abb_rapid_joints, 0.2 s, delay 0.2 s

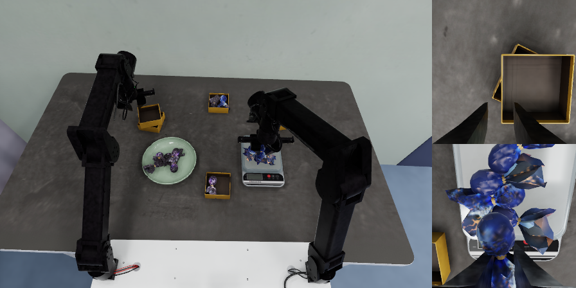R joints 25 109 95 -74 1 24, 337 -161 110, -2 0 -100, -1 -100 0, 17. L joints -1 144 153 -85 -3 -17, 526 295 115, 20 5 -98, 26 -97 0, 23. Camera -105 -11 827, 55 0 -83, 1 -100 0
T_ROB_R: MoveAbsJ [24.5,109.2,94.8,-74.1,0.8,24.0], vmax, fine, tool0;
T_ROB_R: g_MoveTo 16.7;
T_ROB_L: MoveAbsJ [-0.8,143.6,152.9,-84.7,-2.8,-16.6], vmax, fine, tool0;
T_ROB_L: g_MoveTo 23.3;

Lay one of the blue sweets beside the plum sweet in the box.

T_ROB_R: MoveAbsJ [34.8,108.6,91.5,-71.4,1.5,37.1], vmax, fine, tool0;
T_ROB_R: g_MoveTo 1.4;
T_ROB_L: g_MoveTo 22.7;
